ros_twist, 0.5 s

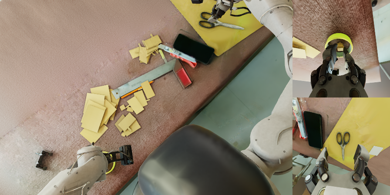R 452 -526 107, 22 15 -96, 58 -82 0, 85. L 278 168 28, 0 1 -100, -87 50 0, 15. Camera 194 25 1173, 15 -12 -98, -64 -77 0

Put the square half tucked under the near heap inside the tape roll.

right_twist: {linear: {x: 0.000, y: 0.000, z: 0.000}, angular: {x: 0.00, y: 0.00, z: 0.00}}
right_gripper: {position: 0.086}
left_twist: {linear: {x: 0.000, y: 0.000, z: -0.001}, angular: {x: -0.01, y: 0.00, z: -0.01}}
left_gripper: {position: 0.009}
